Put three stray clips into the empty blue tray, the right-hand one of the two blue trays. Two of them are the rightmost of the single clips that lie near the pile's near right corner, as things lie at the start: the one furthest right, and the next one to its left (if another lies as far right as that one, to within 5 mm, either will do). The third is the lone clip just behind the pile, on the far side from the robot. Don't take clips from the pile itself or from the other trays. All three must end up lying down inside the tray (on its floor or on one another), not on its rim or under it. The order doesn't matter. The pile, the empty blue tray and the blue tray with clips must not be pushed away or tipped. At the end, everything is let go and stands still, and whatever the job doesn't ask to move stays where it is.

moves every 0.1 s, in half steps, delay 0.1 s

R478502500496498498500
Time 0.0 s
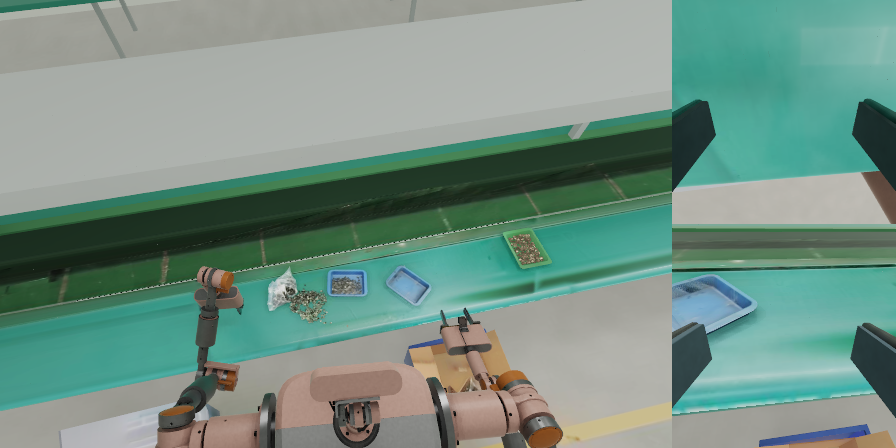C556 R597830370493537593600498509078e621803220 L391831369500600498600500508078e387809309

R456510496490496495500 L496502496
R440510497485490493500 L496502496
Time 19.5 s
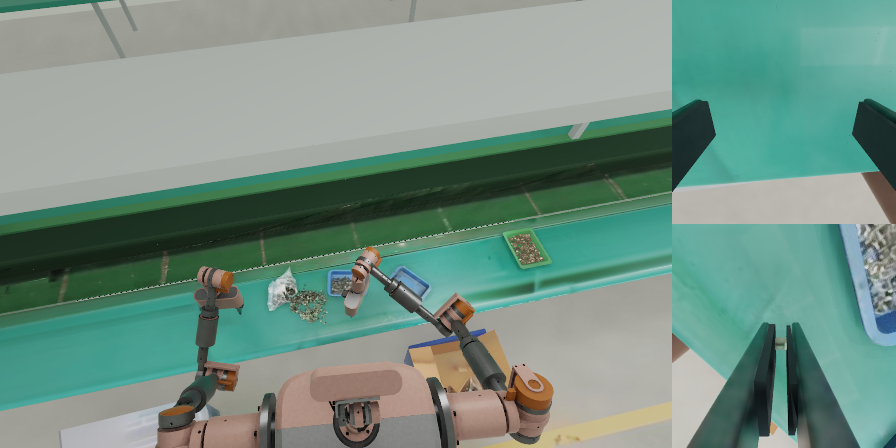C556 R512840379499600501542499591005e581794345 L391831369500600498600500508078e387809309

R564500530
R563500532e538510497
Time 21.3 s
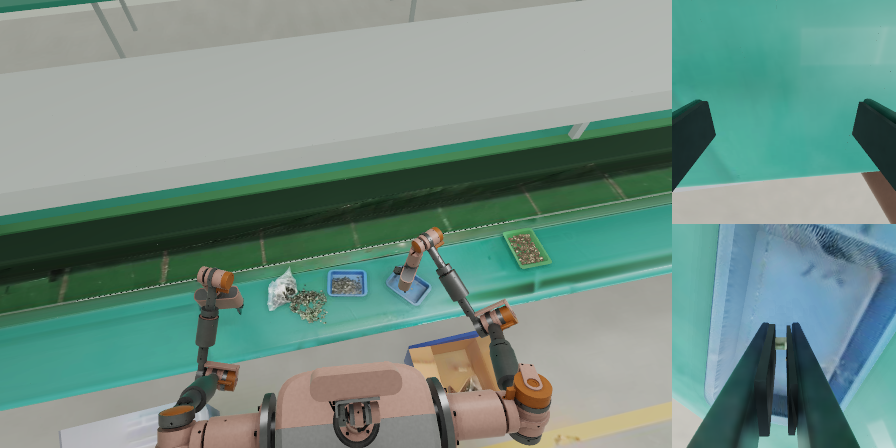C556 R559842402500600501541499591005e609796344 L391831369500600498600500508078e387809309

R508518503
R508518503
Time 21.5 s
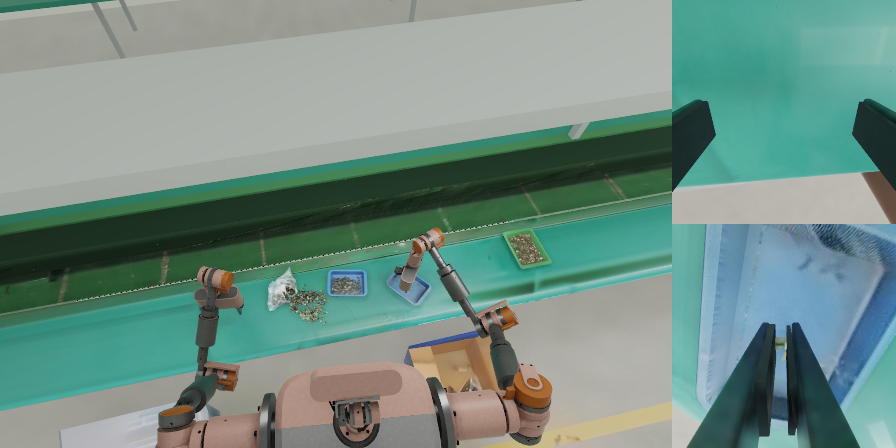C556 R560844402500600501541499591005e610797343 L391831369500600498600500508078e387809309

R506516503
R504514502
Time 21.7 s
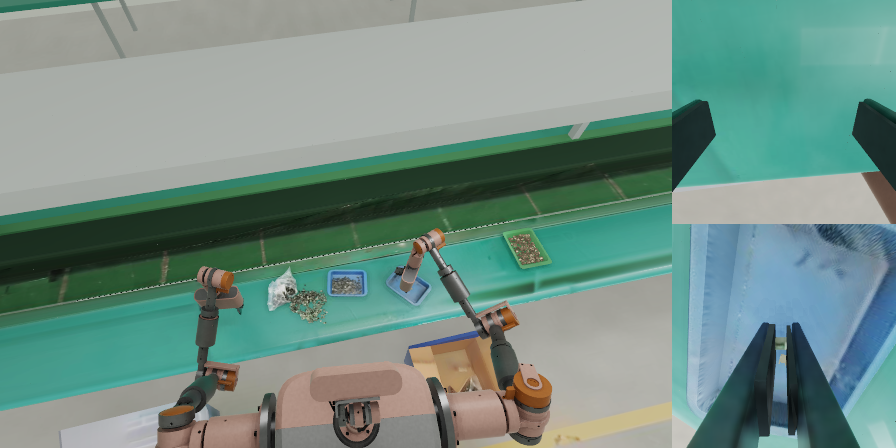C556 R560845403500600501542499591005e610797343 L391831369500600498600500508078e387809309

R504512502
R506514503
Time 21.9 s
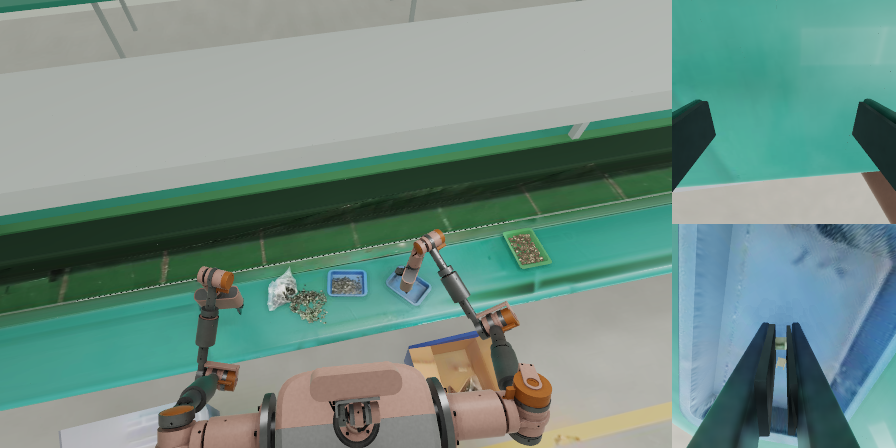C556 R560846403500600501542499591005e611797343 L391831369500600498600500508078e387809309

R506512503e493510491
R502506500498500500520e491508493
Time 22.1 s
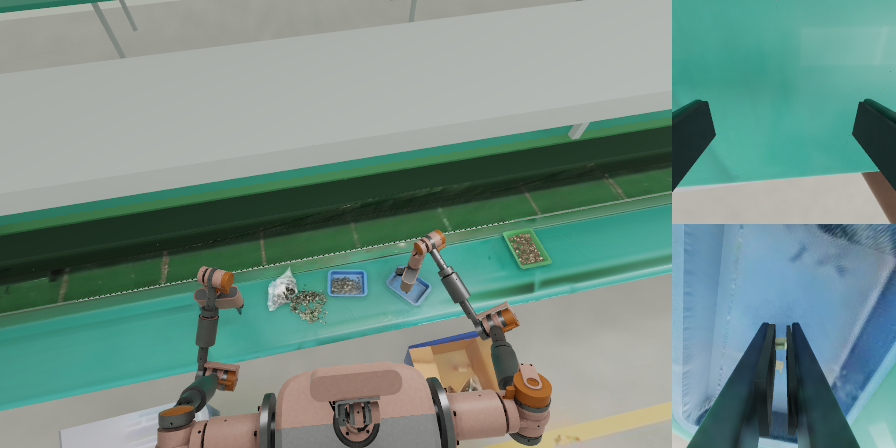C556 R561847403500600501542499591005e611798342 L391831369500600498600500508078e387809309

R498502500498502502520
R498500500500500500509
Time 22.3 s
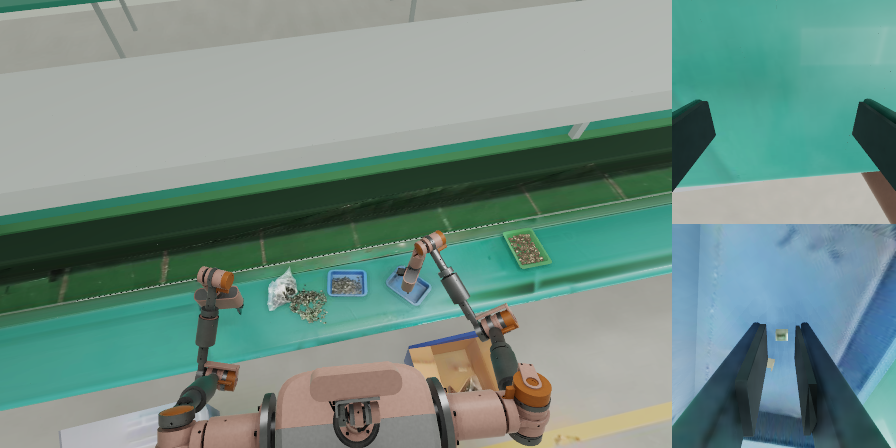C556 R562848404501600501542499591020e610798342 L391831369500600498600500508078e387809309

hold
hold
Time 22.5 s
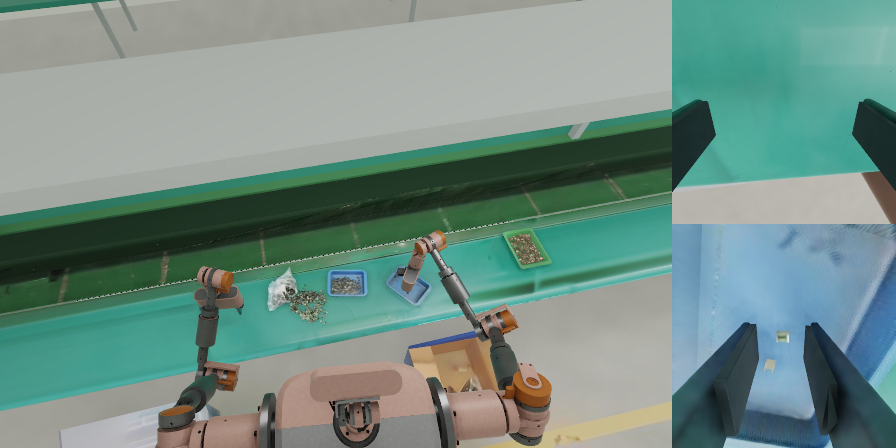C556 R562848404501600501542499591025e610798342 L391831369500600498600500508078e387809309

hold
R494480499500502502500
R488460499
R466458503505504506500
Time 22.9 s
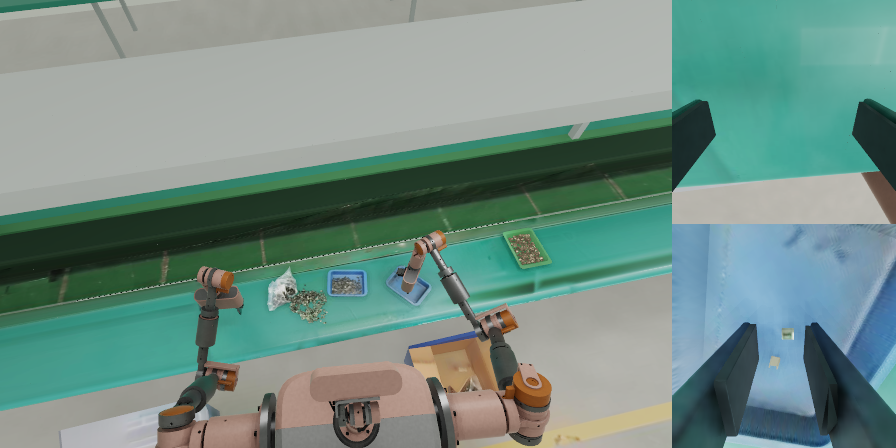C556 R562846403500600500543500590025e609798342 L391831369500600498600500508078e387809309

R443464505509508509500
R432478502509508511500
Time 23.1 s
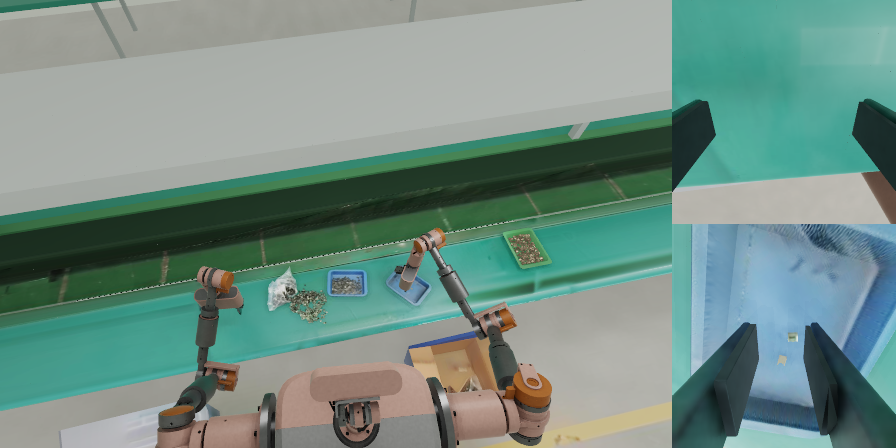C556 R558843403498600502545499589025e608798343 L391831369500600498600500508078e387809309

R430490502507506511500
R429496504507508509500
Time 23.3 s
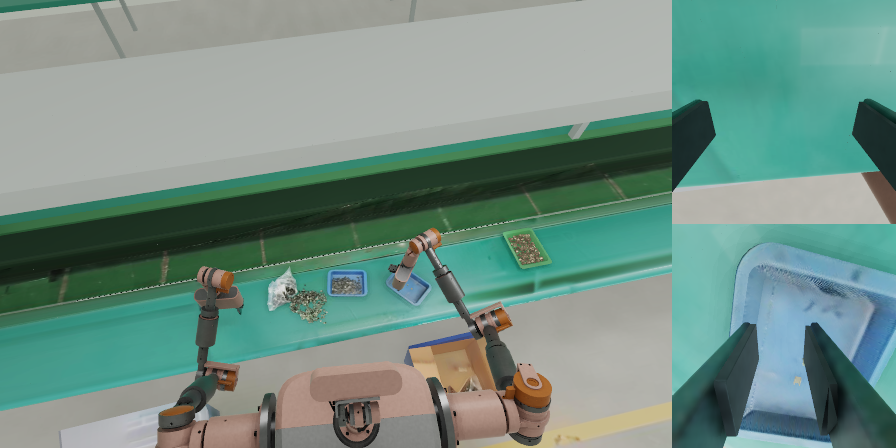C556 R550840403494600505547498588025e604798343 L391831369500600498600500508078e387809309

R429498504507508509500e451514488
R428498502509508511500e451516486
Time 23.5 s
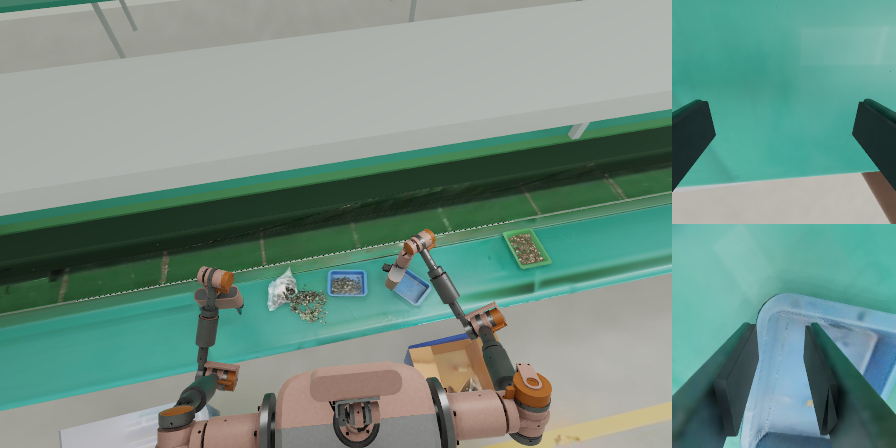C556 R542839404490599509551497586025e599799342 L391831369500600498600500508078e387809309

R428498500507508511500
R428498500507508511500
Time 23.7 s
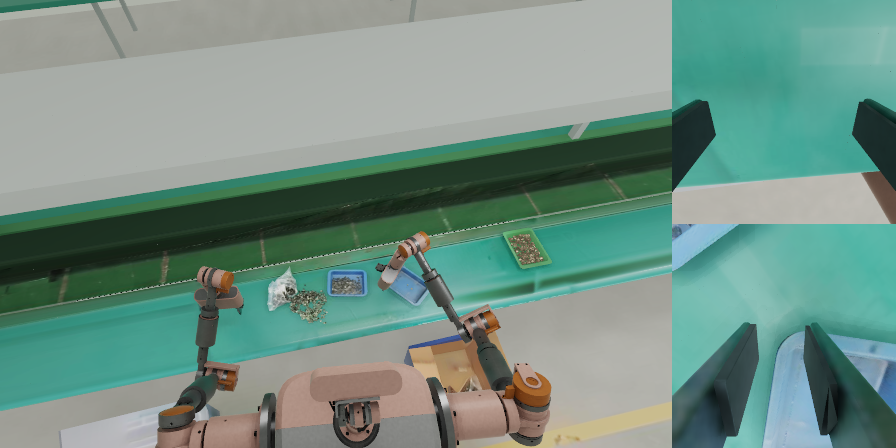C556 R536839404488599511553497585025e596800341 L391831369500600498600500508078e387809309

R428498502507508511500
R430500502507506509500
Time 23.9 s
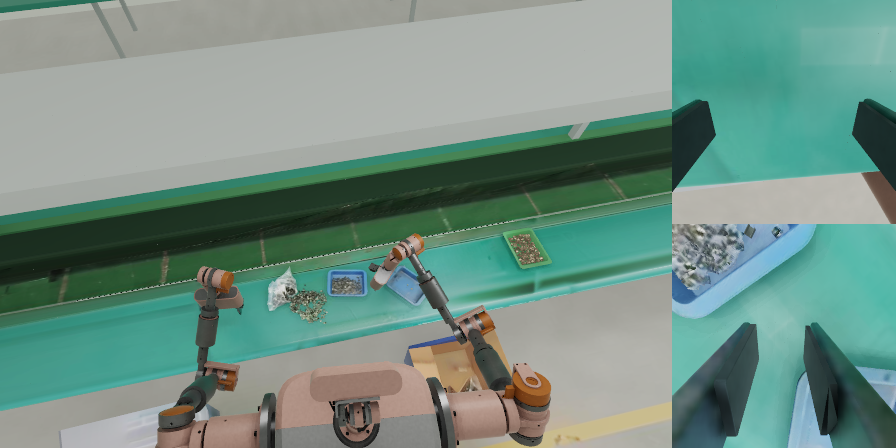C556 R529839405484598515556497583025e592801340 L391831369500600498600500508078e387809309

R430500502509508509500
R428498502509508509500
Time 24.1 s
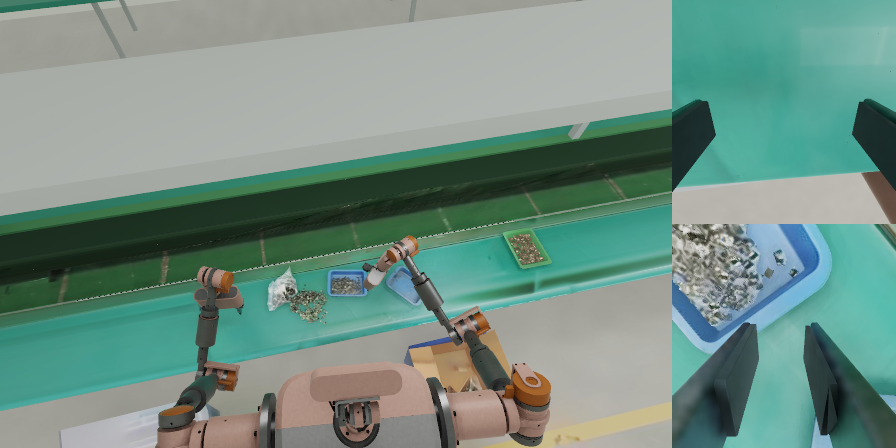C556 R522839405481597518559497581025e588801339 L391831369500600498600500508078e387809309

R428498502507508509500
R428498502507508511500
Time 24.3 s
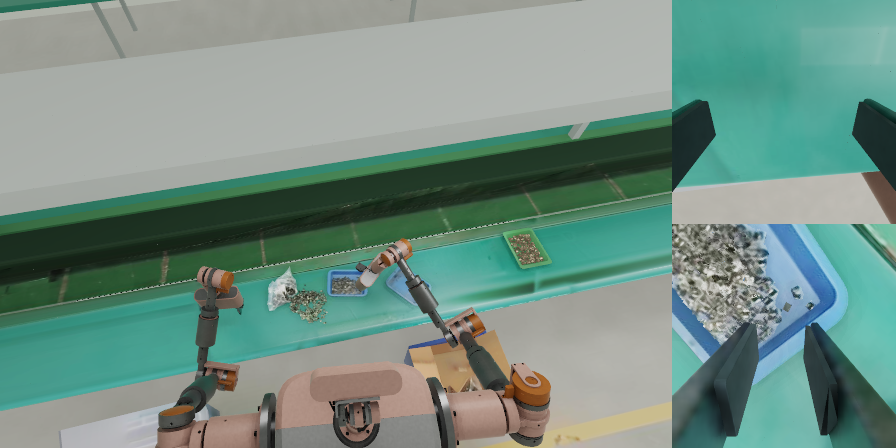C556 R513838406478595522562496578025e583802338 L391831369500600498600500508078e387809309

R430500502507508511500
R430500500507508509500
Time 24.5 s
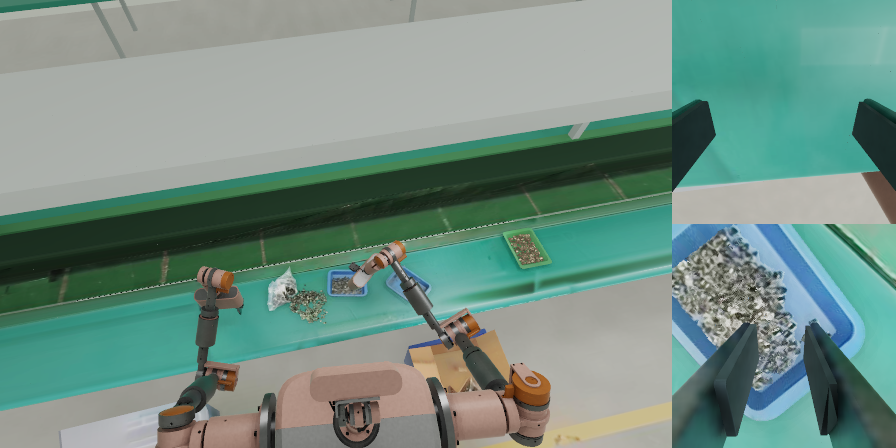C556 R507838406475594525564497576025e580802337 L391831369500600498600500508078e387809309

R428500500507506509500e478494500
R428498500509506511500e482492504
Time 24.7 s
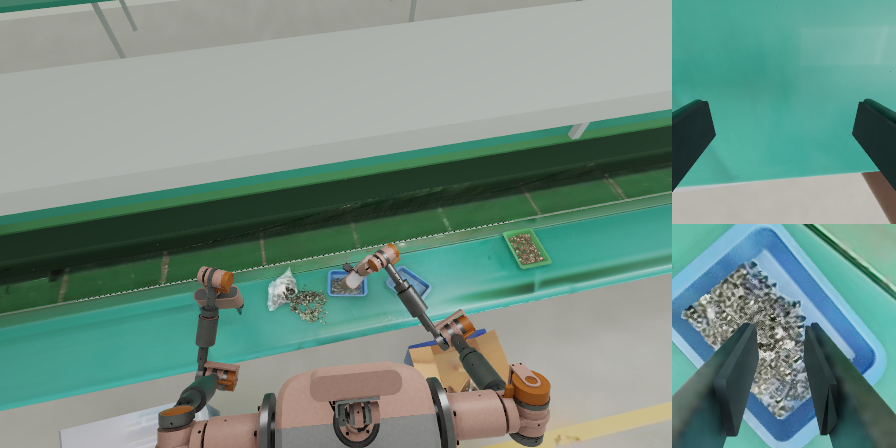C556 R498839406473592529568497574025e577802336 L391831369500600498600500508078e387809309

R432500502509506509500
R430498502507508509500
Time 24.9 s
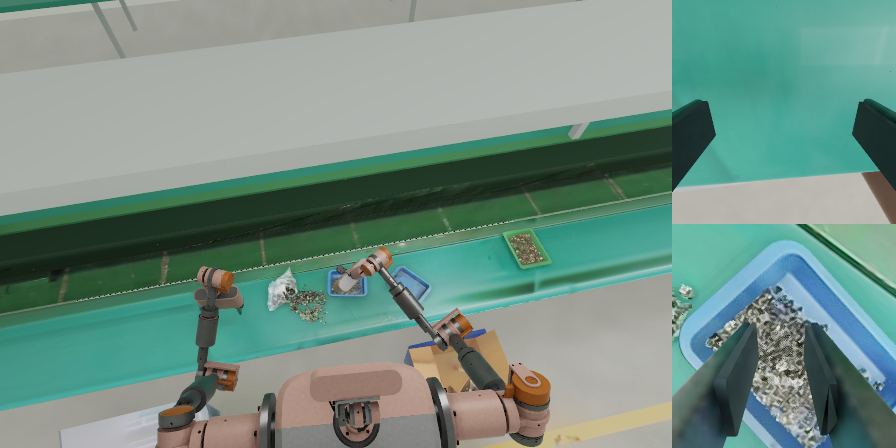C556 R493839406471590531569498572025e575802335 L391831369500600498600500508078e387809309

R430500500507508509500
R428498502507508509500e472488502
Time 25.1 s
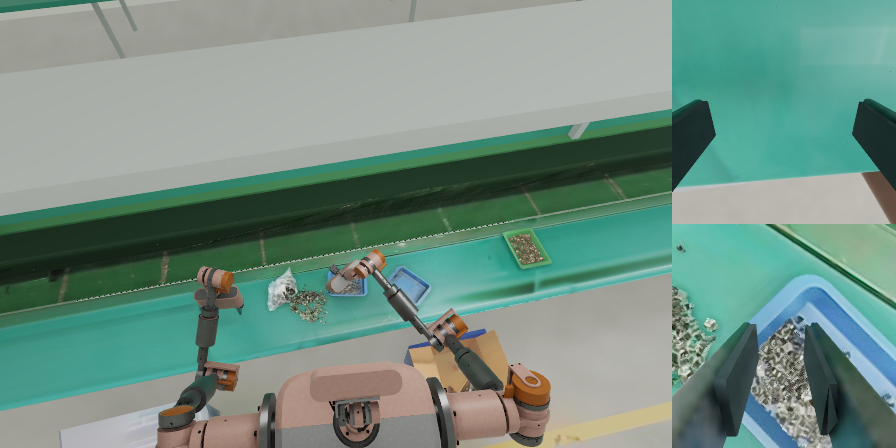C556 R484839407468588535572498569025e571801335 L391831369500600498600500508078e387809309

R430498502507508509500e473484506
R431498504509506509500
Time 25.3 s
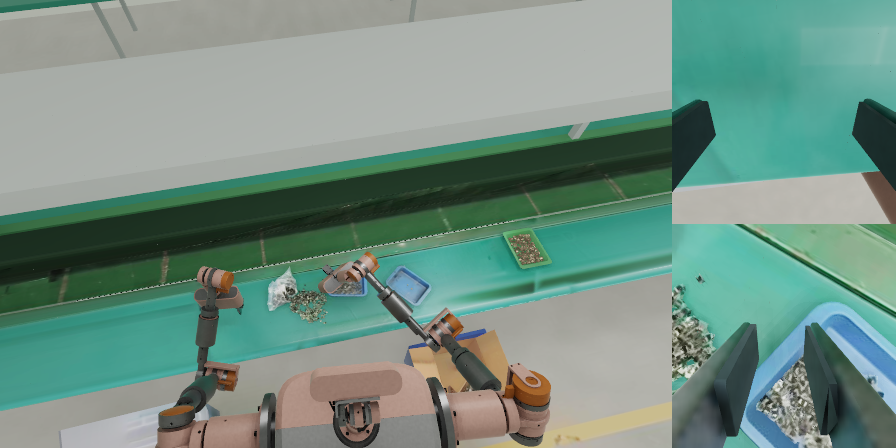C556 R477839407467586539575499566025e567800334 L391831369500600498600500508078e387809309

R430500502509506509500
R434504500505506506500
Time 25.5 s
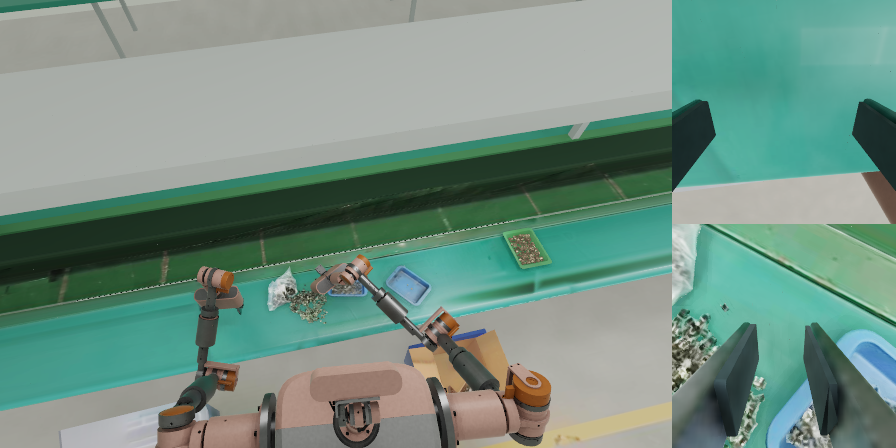C556 R472839407465584541576500565025e565799334 L391831369500600498600500508078e387809309

R442506499e467474509
R456504500502500502500e481474516
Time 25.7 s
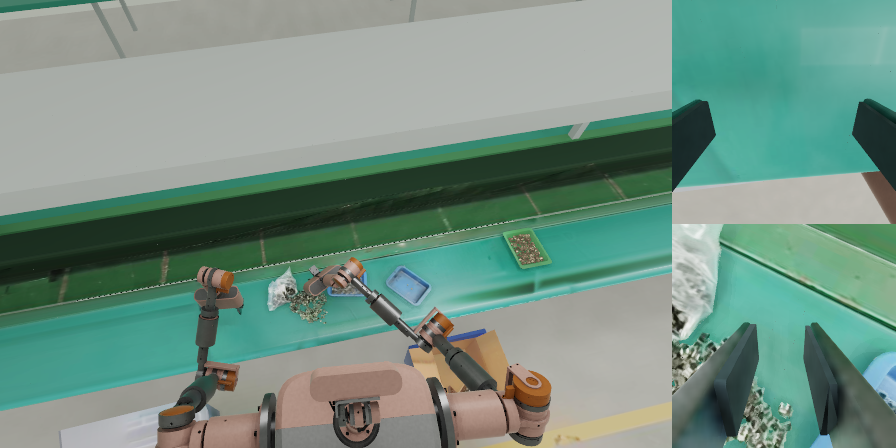C556 R465839407464583543577500563025e561797334 L391831369500600498600500508078e387809309

R470510501
R478518500
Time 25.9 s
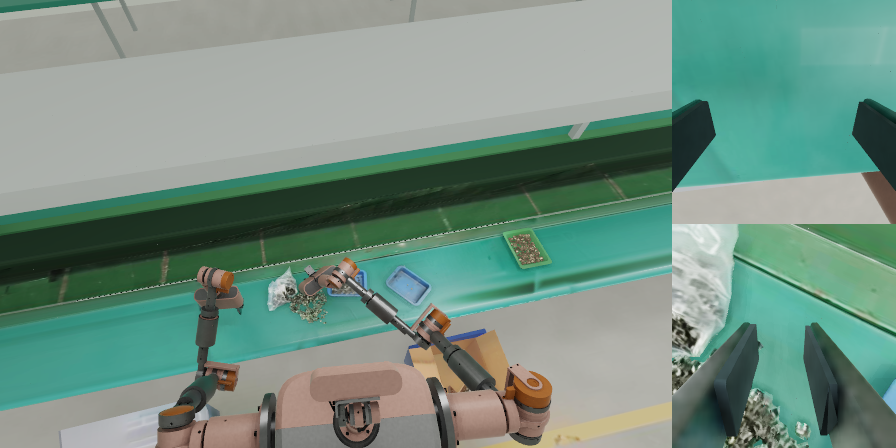C556 R461840408464582544577500563025e559794336 L391831369500600498600500508078e387809309

R484520501
R488516503
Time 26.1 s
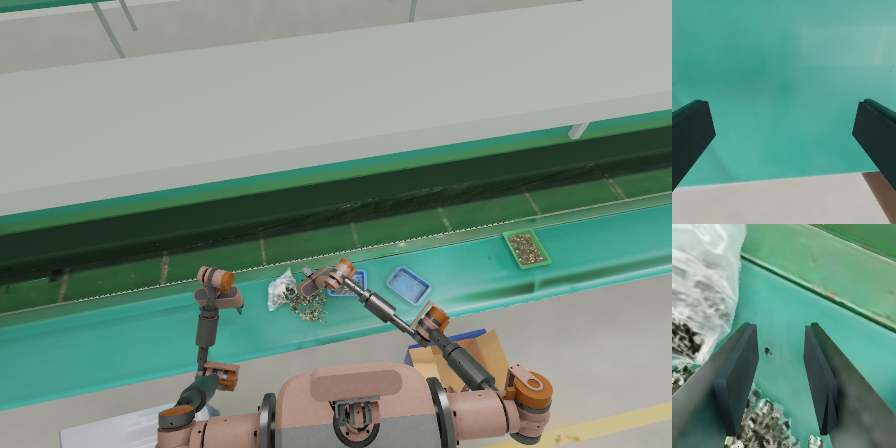C556 R459842408463582544577501563025e559793337 L391831369500600498600500508078e387809309

R490512501
R494508501
